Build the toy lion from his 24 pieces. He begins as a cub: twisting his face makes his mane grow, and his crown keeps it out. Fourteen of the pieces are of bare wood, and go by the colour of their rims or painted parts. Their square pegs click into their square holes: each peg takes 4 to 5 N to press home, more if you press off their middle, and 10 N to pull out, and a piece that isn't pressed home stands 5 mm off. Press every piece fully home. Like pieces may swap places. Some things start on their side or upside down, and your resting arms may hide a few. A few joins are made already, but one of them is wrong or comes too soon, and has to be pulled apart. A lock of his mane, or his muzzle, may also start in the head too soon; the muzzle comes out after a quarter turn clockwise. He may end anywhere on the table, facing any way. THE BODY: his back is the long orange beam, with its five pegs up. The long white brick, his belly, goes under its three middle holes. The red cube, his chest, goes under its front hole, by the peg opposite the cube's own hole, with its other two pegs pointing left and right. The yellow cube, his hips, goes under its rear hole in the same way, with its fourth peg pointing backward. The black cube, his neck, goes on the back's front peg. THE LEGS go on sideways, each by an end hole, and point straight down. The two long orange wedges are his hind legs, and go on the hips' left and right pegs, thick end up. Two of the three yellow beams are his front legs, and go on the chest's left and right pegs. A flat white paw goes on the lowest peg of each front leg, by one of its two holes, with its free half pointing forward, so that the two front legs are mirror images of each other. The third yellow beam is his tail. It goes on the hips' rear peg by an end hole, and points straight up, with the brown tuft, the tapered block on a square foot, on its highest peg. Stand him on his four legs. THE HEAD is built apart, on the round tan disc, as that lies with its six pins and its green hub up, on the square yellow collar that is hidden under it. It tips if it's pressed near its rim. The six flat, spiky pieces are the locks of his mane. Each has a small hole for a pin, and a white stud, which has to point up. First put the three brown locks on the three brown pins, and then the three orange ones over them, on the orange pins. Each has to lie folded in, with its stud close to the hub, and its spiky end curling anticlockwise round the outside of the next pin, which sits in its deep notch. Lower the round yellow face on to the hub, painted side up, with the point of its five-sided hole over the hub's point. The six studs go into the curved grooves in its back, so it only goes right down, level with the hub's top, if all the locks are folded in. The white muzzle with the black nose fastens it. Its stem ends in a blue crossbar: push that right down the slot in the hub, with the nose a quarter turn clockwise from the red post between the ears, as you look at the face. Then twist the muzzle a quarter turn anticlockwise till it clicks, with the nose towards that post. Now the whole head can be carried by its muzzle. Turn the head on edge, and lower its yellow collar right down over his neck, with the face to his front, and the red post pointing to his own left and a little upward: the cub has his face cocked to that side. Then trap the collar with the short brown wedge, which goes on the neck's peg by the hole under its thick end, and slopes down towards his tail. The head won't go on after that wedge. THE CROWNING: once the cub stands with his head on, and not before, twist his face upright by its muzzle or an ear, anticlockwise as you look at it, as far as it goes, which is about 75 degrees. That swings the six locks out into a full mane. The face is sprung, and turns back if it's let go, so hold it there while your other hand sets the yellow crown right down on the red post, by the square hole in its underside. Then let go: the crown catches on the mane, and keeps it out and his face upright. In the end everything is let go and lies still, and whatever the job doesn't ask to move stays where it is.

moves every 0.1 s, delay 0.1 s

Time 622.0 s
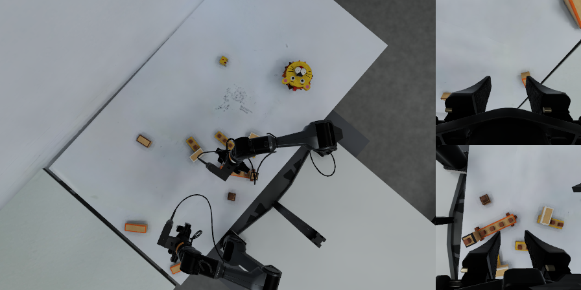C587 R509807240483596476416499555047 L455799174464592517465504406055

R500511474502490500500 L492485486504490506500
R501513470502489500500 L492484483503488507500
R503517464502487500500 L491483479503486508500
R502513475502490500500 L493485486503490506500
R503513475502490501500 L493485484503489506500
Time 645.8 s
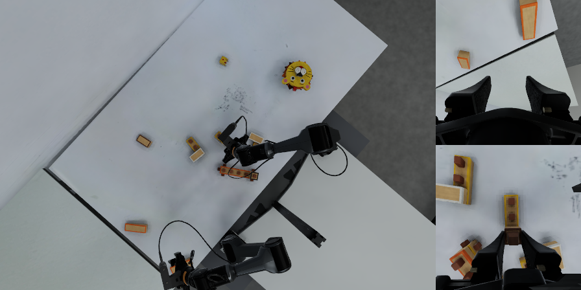C587 R510829264486598515567498574031 L454797142440580491523506403055

R496492503499499503490
R497495503
R498496503
R498496503
R496495503499500503490
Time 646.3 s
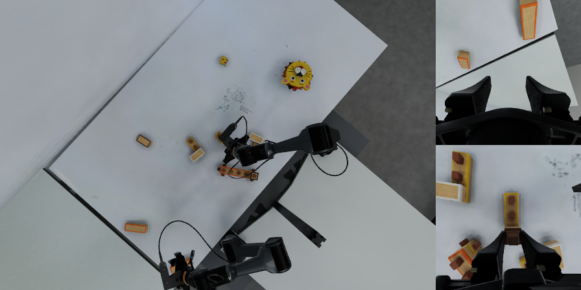C587 R511830264486598514566498575031 L454797142440580491523506403055

R496496503
R496496504
R496497505
R496497504
R497497504
R497497504
R497497504
R497496504
R497497504
R497497504
R497496504
R497497504
R497497504
R497497504
R497497504
R497497504
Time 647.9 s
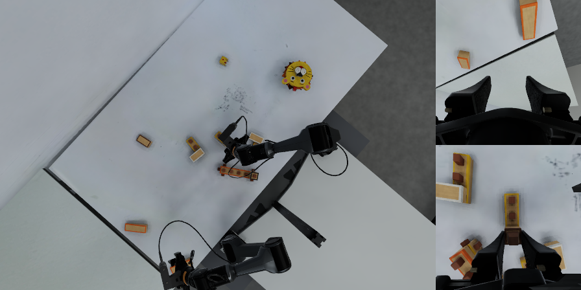C587 R510830264486598514567499574031 L454797142440580491523506403055

R498497503
R499497503
R499497502
R499497502
R500497501
R500497501
R500497501
R500497501
R500497501
R499497501
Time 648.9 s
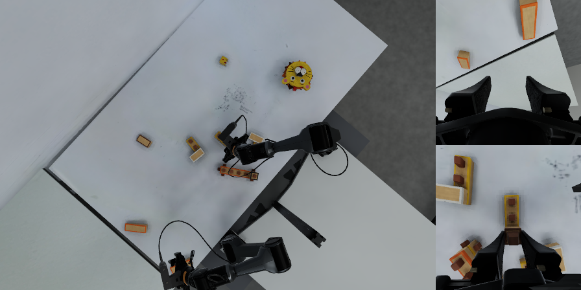C587 R510830264485598513566500575031 L454797142440580491523506403055

R499497501
R499497501
R498498501
R497499502
R496499502
R496499502
R496499501
R495498501
R496498501
R496498500
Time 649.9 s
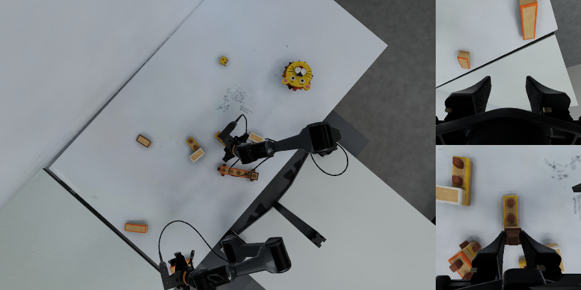C587 R510830265485598514567500575031 L454797142440580491523506403055

R496499499
R496499499
R496498499
R496499499
R496499499
R496498499
R496498499
R496498499
R496498499
R496498499
R496499499
R497499499
R498499500
R498499500
R498499500
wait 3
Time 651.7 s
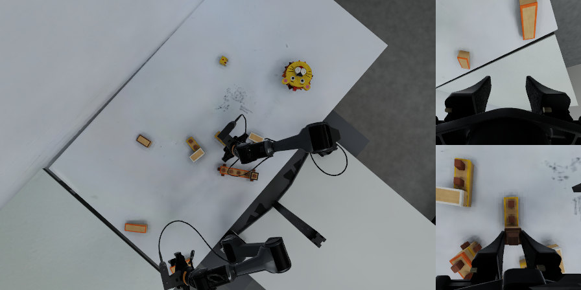C587 R509829265484598513567500575031 L454797142440580491523506403055

hold
hold
hold
R500500499
R500499499
R501499499
R501499499
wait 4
R500499500
R500499499500500501490
hold
R501500499
hold
R502500498500499500490
R502500498
R502500498
R502500498
R502500498
R502500499
hold
hold
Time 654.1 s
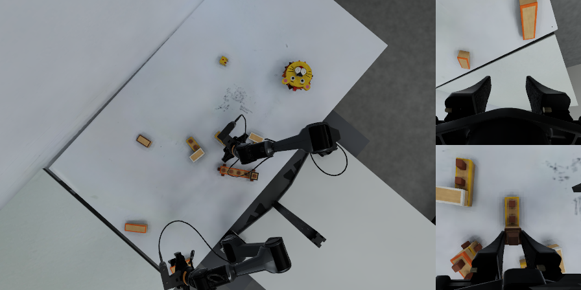C587 R509829265484598513566500575031 L454797142440580491523506403055

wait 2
R499500500
hold
R499503500
R500504500
R500504500
R501504500
R500504500
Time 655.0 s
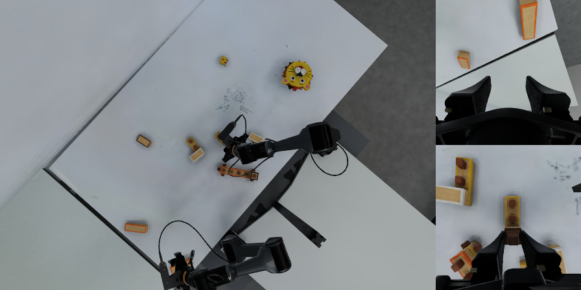C587 R509830265484598513566501575031 L454797142440580491523506403055

R500505500
R500504500
R500505500
R501506500501501498490
R503507500
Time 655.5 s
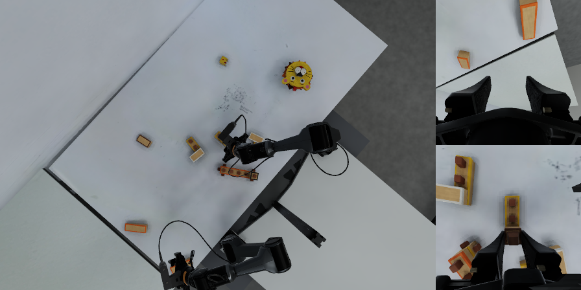C587 R509830265483598513565501576031 L454797142440580491523506403055

R503507500
R503506500
R502506500
R501505500
R501505501
R501505501
R501505501
R501505501
R501505501
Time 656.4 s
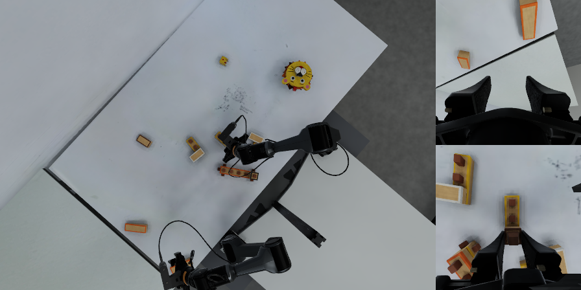C587 R510831264484598513566500576031 L454797142440580491523506403055

R501504500
R501504500
R501503501
R501503501
R501503500
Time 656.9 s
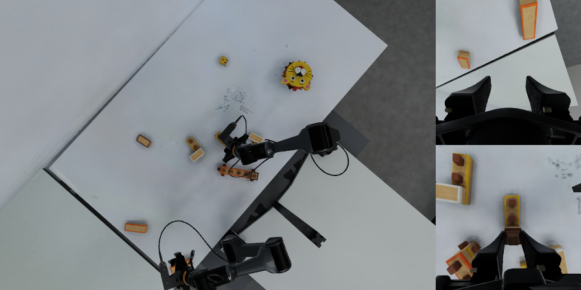C587 R510831264484598514566500575031 L454797142440580491523506403055

R501503501
R501503501
R501503500
R501503500
R501503501
R501503501
R501503501
R501503500
R501503501
R501503501
R501503501
R504507501500501497490
R506512502499502496490
R508514501499502496490
R509516500499501495490
R511517500499502494490
R511518500499502494490
R511518500499502494490
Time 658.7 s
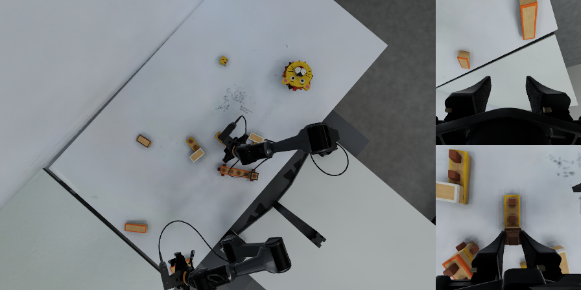C587 R510832264484598514566500575031 L454797142440580491523506403055

R513520501500502493490
R515522501500502492490
R517525501500502491490
R518526501500502491490
R517525501500502491490
R516524501500502491490
R516524500500502491490
R516524501500502491490
R516524500499502491490
R516524500499502491490
R516525500500502491490
R516525501500502491490
R516525501500502491490
R517525500500502491490
R517525500499502491490
R516525500499502491490
R511518500499501494490
R505511500500501497490
R501504501500500500490
R496497501500500503490
R497498501
R498499501
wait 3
R499498501
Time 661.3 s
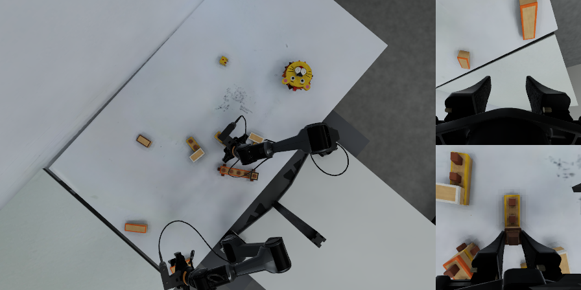C587 R509832265483598514566500575031 L454797142440580491523506403055

R498498502
R499497502
R499496502501500500490
R499496502500500500518
R499496502500501500518
R499496502500500500515
R499496502
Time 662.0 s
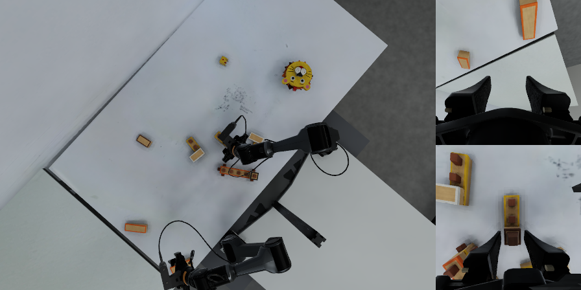C587 R509832265483598514566500575046 L454797142440580491523506403055

R499496501
R499496501
R499496500
R499496500
R499496500
R499496500
R499496500
R499496500
R498496500
R498497500
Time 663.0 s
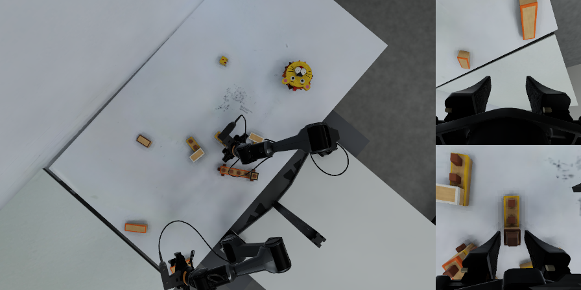C587 R509832265483598514565500576047 L454797142440580491523506403055

R499498500
hold
R499498500
R499498500
R500498500
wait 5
R502484496 L485503503499502499500
R504470493 L471506507499505498500
R503474494 L474504505499504499500
R504472498 L471508508500504498500
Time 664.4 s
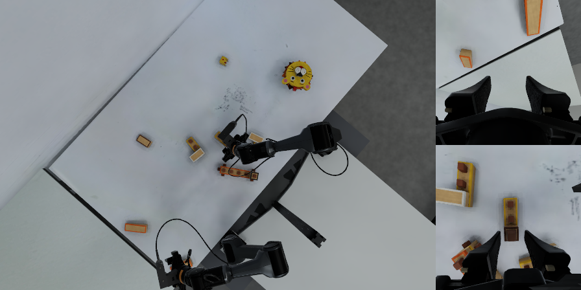C587 R509826265483598514567501575047 L449797144440580492520506402055

R504470502 L468512513500505498500
R504468504500500500500 L467512515500506498500
R506470513499501500500 L467515518500506498500
R509476522 L467517521500507498500
R510480526498501499500 L468516522500507499500
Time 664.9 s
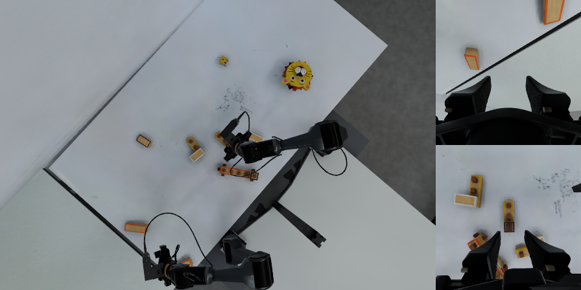C587 R511814267482598514567502575047 L437802149443582498513506401055

R512484531498501500500 L470517524500507499500
R514487534498501501500 L471519526500507499500
R515489535498501501500 L473519527499507499500
R519492535498501500500 L475520528499507499500
R521493535498501501500 L477521529500507499500
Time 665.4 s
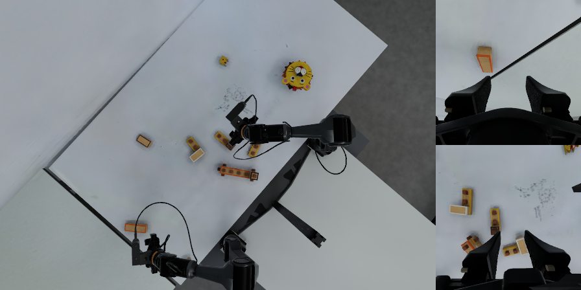C587 R516807281482598511569504572047 L425810160445584503502506400055

R522493534 L479522530500506499500
R524493533499501501500 L482523527500506499500
R525492532499501502500 L484523524500505499500
R526492530499501502500 L486523521500504500500
R527492529500501503500 L490515514
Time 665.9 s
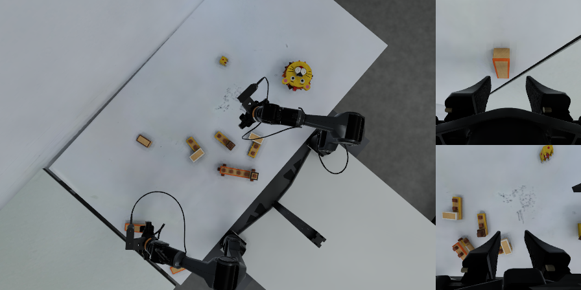C587 R525802296480597510571508570047 L417819170447585508494506400055

R529492528501501503500 L495508508
R529493527501501504500 L498503504
R530492525502501504500 L499502503
R531491524502501505500 L499502503
R531491523503501505500 L499502502
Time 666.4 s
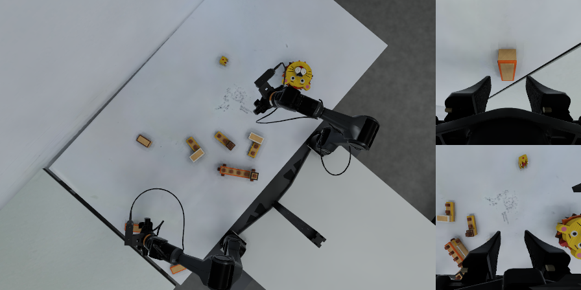C587 R538797309475596511573511568047 L416821172447584509493506400055

R532491521504501505500 L499503502
R533491520505501505500 L499503502
R533491519506501505500 L499502502
R534491516507502505500 L499502502
R536491514509502505500 L499502502
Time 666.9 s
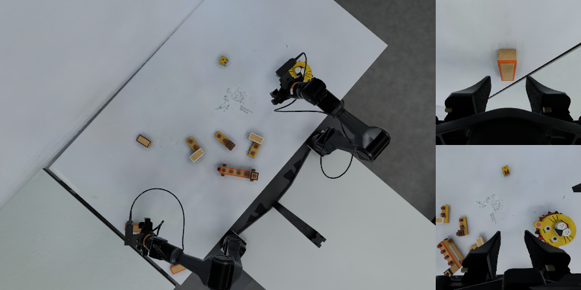C587 R554791318469593519574512566047 L415822172447584509493506400055

R536491513509502505500 L500502502
R537491511512502504500 L500503502
R536492509513502504500 L500502502
R532494507512503503500 L500502502
R525503505511502502500 L500502502
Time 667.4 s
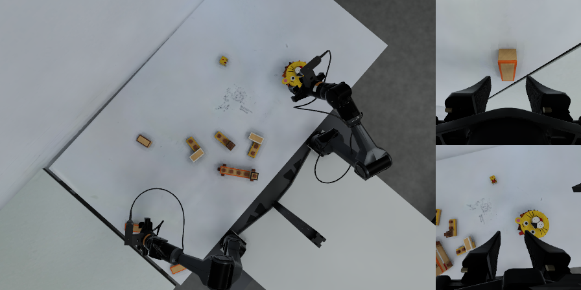C587 R569787322465588532576507564047 L415822172447584509493506400055

R519510504509502501500 L500502502
R514513504508501500500 L500502502
R507514504505501500500 L500502502
R503513503503501501500 L500501501
R501512503 L500502501
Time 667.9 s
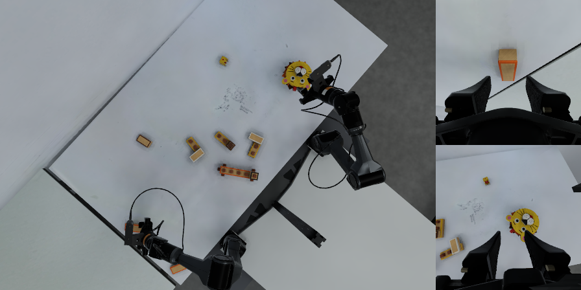C587 R577791323465584541577501563047 L415822172447584509493506400055

R500510503 L500502501
R500510503 L500502501
R500510503 L500502501
R500510503 L500502501
R500507503
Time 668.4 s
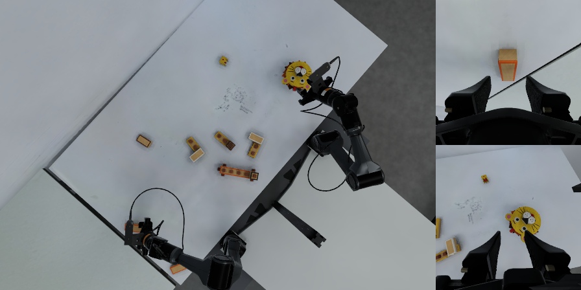C587 R577795323465584541578501563047 L415822172447584509493506400055

R500504502
R499502502
R499502502
R499502503
R499502502
R499502502
R499502502
R499502502
R499502502
R499502502
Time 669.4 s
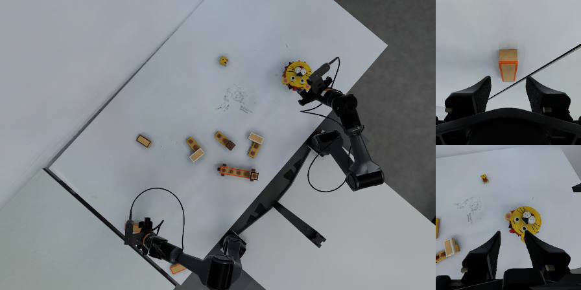C587 R577796323465584542578501563047 L415822173447584509493506400055

R499502502
R499502501
hold
hold
hold
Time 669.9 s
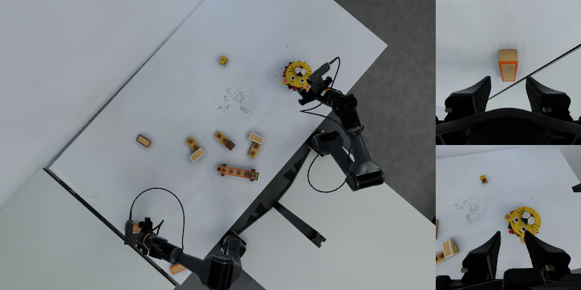C587 R577796323465583543578501563047 L415822173447584509493506400055

hold
L499503500
L499506500
L498508500
L499509500
L499509499
L499510499
L499510499
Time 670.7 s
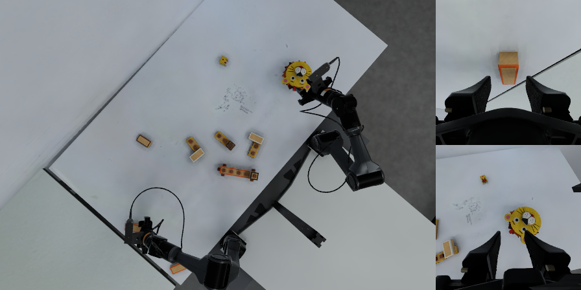C587 R577796323465583543578501562047 L414825173447584509493506400055

L499510499
L499509498
L499509498
L498509498
L499507498
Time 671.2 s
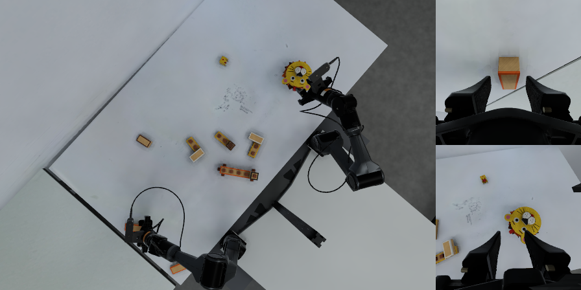C587 R577796323465583543578501562047 L414829173447584509492506400055

L499507498
L499508498
L499507498
L499508498
L499508498
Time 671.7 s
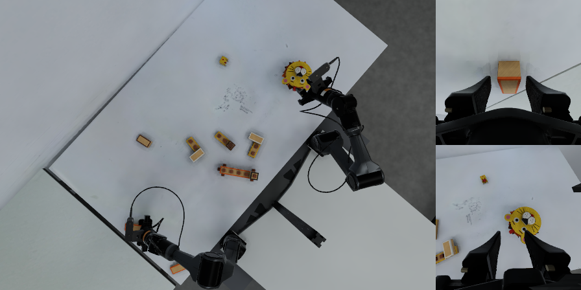C587 R577796323465583543578501562047 L413831173447584509492506400055

L499507497
L499507497
L499507497
L500505497
L500503497
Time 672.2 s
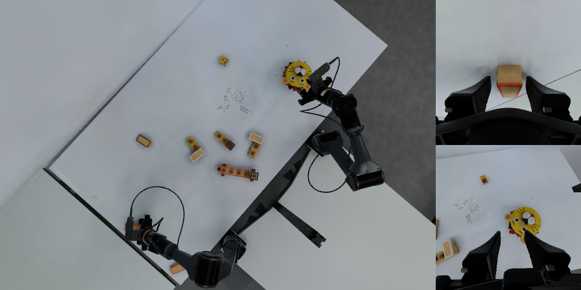C587 R577796323465583543578501562047 L412834173447584509492506400055

L501502497
L501501497
L501501497
L501501497
L501501497
L501501497
L501501497
L501501498
L501501498
L501501498
L500500498
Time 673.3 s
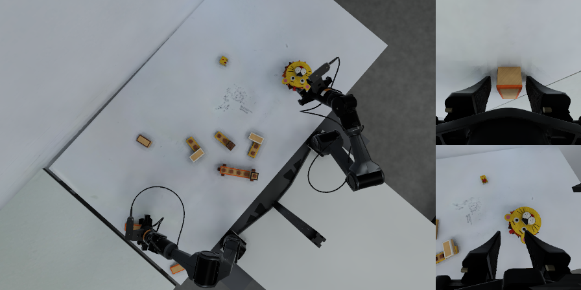C587 R577796323465583543578501562047 L412834173447584509492506400055

L500500498
L500500498
L500500498
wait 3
L500500499500500499460
L501500499500500499460
L501500499500500499460
L500500500500499499469
L500500500500499499469
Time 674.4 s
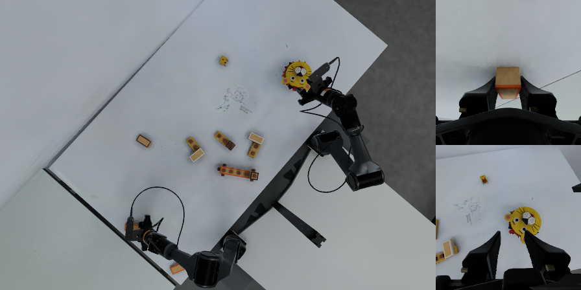C587 R577796323465583543578501562047 L412835173447584509492505400031

L500500500500499499469
hold
hold
hold
hold
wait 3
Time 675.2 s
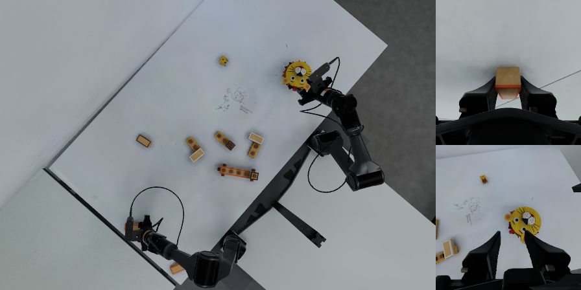C587 R577796323465583543578501562047 L412834173447585509493506400031

hold
L499487506500501500490
L498473511501502500490
L498469525501505500490
L497468537501507500490
L497475537502506500490
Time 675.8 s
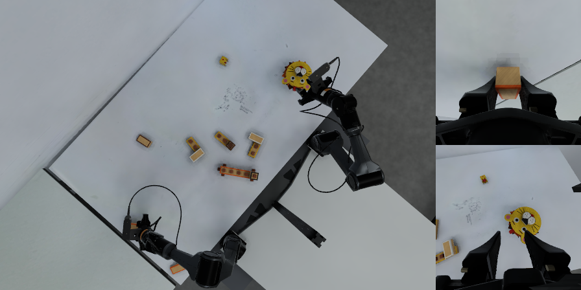C587 R577796323465583543578501562047 L411829176450586509490505401031

L500479538502505500490
L501481539502506499490
L502481544502506499490
L504483545501507499490
L507485545501506499490
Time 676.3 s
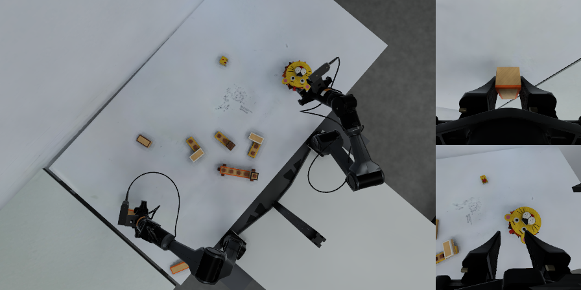C587 R577796323465583543578501562047 L411822192453587514482506402031

L508486544500507498490
L509489544500507499490
L511492544500507499490
L512494544500506499490
L514495544500506499490
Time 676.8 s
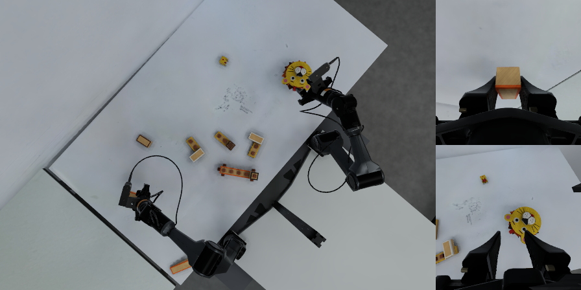C587 R577796323465583543578501562047 L414818210457588518474507404031

L515496544500506500490
L516496544500506500490
L517497543500506500490
L519497542500506500490
L520497542500506500490
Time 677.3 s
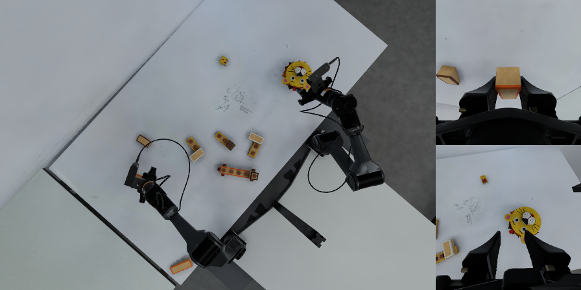C587 R577796323465583543578501562047 L420818228460589520467506406031

L522496541501506501490
L524496540501506501490
L525496539500505501490
L526496538500505501490
L527496537500505501490
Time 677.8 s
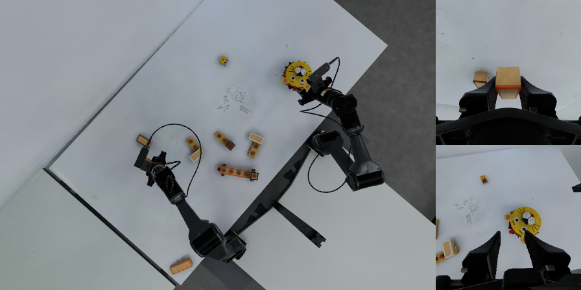C587 R577796323465583543578501562047 L429818244462590522460506409031

L528496537500505501490
L530496535501505501490
L532496534501505501490
L532496533501505501490
L533496532501505501490
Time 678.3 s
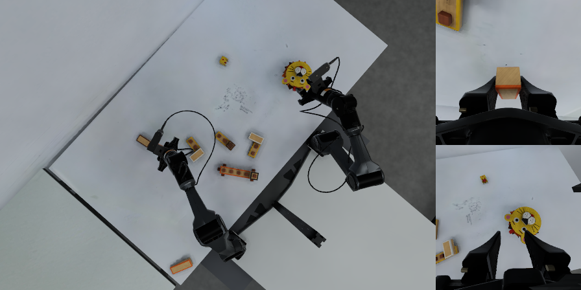C587 R577796323465583543578501562047 L441818259463590524454505411031

L534496531501505501490
L535496530501505502490
L536496529501505502490
L537496527501504502490
L538496526501504501490
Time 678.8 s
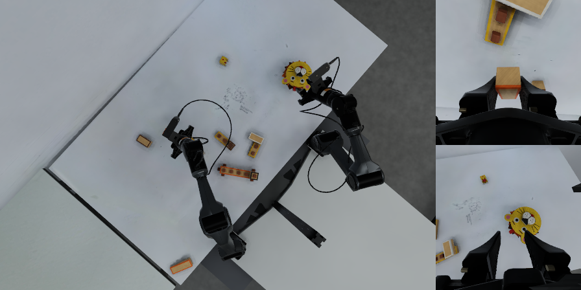C587 R577796323465583543578501562047 L454819271463589526449504414031

L539495525501504501490
L540495523501504502490
L540496522501504502490
L541498520502504502490
L542499519502504502490
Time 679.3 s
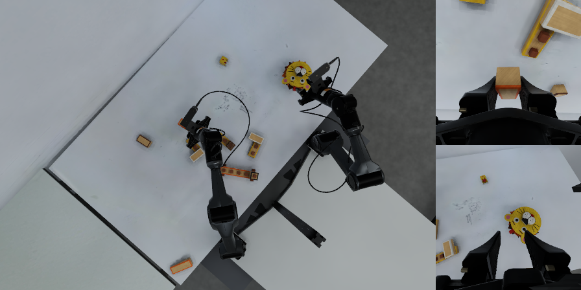C587 R577796323465583543578501562047 L470819281463589528445504417031

L542500518502504502490
L542502517502504502490
L542504515502504502490
L542506514503503502490
L542506513503503502490
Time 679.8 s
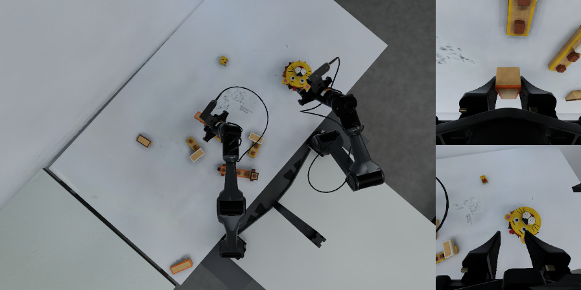C587 R577796323465583543578501562047 L487822288463587531441503420031

L543506512503503501490
L543505512503504501490
L542505510503504502490
L538505508503503502490
L533504506503503501490
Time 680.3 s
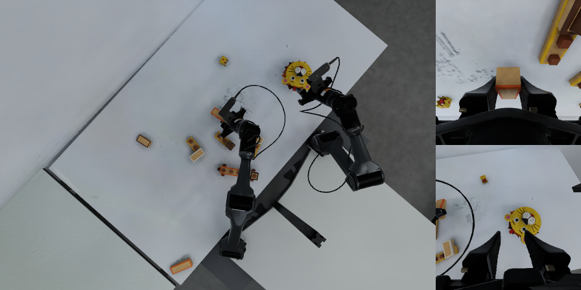C587 R577796323465583543578501562047 L504826292463586535437504422031

L524502505503502501490
L517503504502502501490
L513504503
L512505503
L511504503502502500490
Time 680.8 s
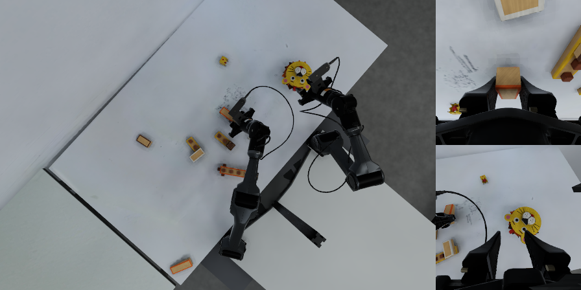C587 R577796323465583543578501562047 L511830293462585536436504423031

L510502503502502500490
L508503503503503500490
L506505502502502500490
L505506502
L505505502
